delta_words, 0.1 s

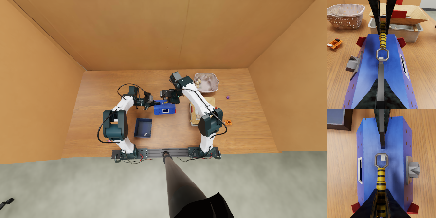R 41 740 332, -39 92 -7, -4 6 100, 11. L -53 765 328, 94 34 5, 6 -2 -100, 6. Camera 896, 0 94 35, 100 0 0

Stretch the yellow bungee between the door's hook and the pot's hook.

R left 1 up 19 near 1 tipaway 5 tipleft 2 close 11 L close 6
